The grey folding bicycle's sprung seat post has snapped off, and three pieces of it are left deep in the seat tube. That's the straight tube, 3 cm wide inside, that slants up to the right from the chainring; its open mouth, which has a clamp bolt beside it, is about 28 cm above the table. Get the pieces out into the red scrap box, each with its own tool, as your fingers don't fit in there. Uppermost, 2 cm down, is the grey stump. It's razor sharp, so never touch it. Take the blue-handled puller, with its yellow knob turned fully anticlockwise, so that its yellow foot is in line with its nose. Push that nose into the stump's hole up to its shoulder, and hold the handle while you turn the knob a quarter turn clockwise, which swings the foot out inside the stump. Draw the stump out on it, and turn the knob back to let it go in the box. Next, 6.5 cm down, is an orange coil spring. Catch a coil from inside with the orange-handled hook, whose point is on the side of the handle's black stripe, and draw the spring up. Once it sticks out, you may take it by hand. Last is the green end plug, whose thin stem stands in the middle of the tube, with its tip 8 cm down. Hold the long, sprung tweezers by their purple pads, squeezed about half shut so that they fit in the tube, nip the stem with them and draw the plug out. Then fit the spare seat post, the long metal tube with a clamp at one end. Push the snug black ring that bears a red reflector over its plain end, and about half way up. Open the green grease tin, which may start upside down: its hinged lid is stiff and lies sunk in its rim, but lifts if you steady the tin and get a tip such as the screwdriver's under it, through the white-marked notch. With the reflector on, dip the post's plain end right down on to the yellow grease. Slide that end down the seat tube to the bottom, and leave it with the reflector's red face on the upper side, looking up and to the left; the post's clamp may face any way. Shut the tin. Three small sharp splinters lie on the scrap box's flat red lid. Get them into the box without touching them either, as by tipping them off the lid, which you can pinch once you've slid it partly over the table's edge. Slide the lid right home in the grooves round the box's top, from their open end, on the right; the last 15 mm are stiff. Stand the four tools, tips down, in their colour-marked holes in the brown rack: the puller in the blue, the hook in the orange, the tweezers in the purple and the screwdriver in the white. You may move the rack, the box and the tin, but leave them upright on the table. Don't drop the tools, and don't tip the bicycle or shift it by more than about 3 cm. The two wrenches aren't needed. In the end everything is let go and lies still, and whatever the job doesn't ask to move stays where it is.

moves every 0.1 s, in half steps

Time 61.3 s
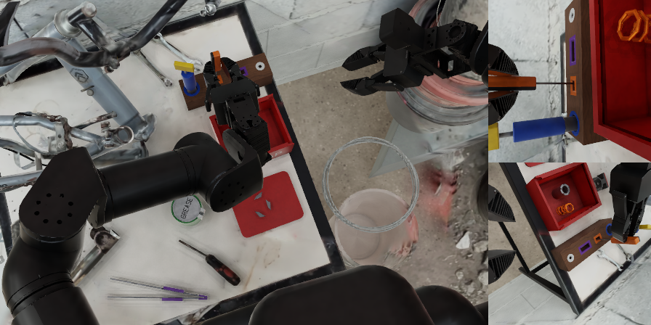C576 R549720346436576510516500599032e642645280 L486726356470550581406497467018e439660263

L503506499e501510498
Le498510496
hold
hold
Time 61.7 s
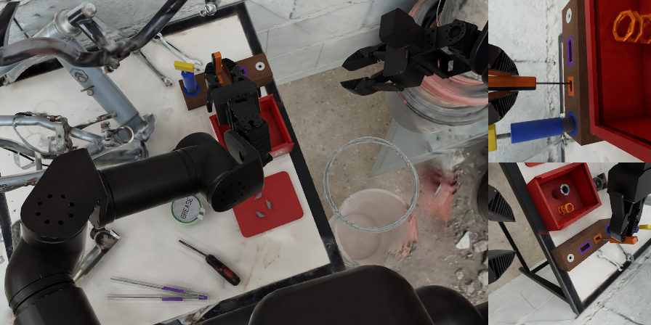C576 R549720346436576510516500599032e642645280 L486727356470550581405497468018e439661263

hold
hold
L500498500500500500514
L500500500500500500510
L500500500500500500508
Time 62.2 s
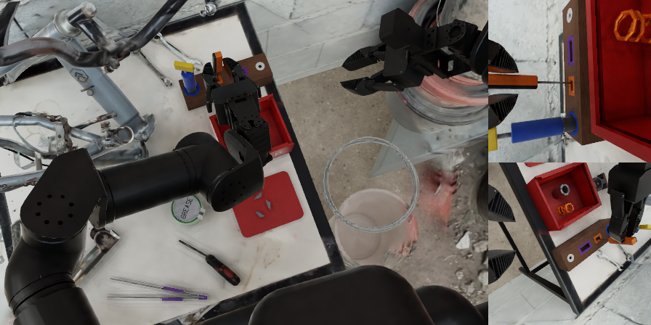C576 R549720346436576510516500599032e642645280 L486727356470550581406496467026e439661263

hold
hold
hold
hold
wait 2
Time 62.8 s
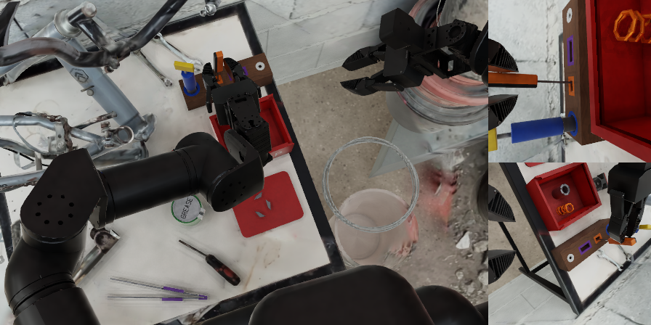C576 R549720346436576510516500599032e642645280 L486727356470550581405496467026e438661263

L510484474
L520468449
L529450429490506497515
L525440422479510497515
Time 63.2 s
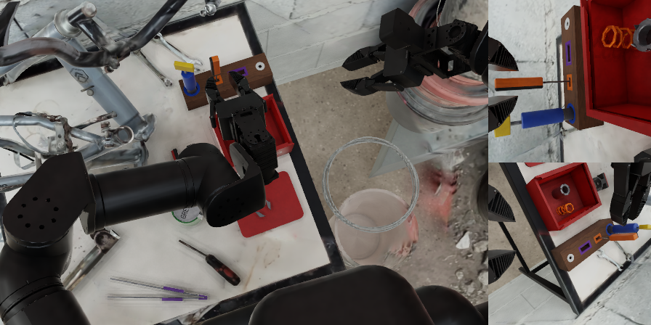C576 R549720346436576510516500599032e642645280 L489721345471555578405495469033e434656261

L519428405462526502512
L515426389450540504505
L504436378458552513500
L501454372469560519500
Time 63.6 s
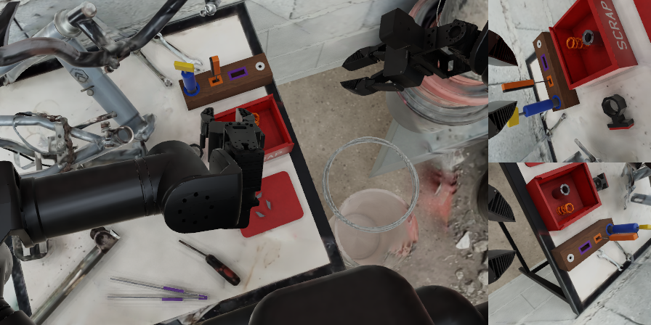C576 R549720346436576510516500599032e642645280 L491710321488577563401483502041e423638255

L494486361472564525500
L487498364474566529500
L482518366474566534500
L476526372477564537500
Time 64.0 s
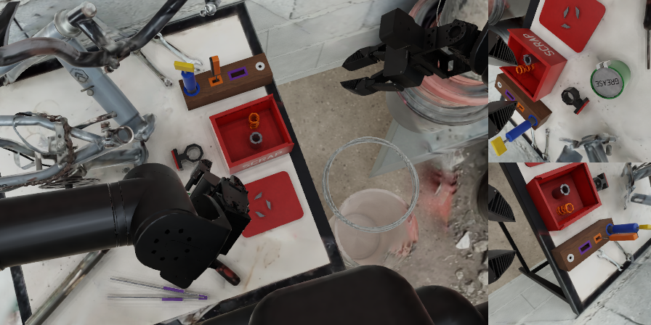C576 R549720346436576510516500599032e642645280 L488712293497586550419468550041e418627248

L471538373476562539500
L470546375473560540500
L466556377469558542500e551478540
L462564380466556543500e569492557
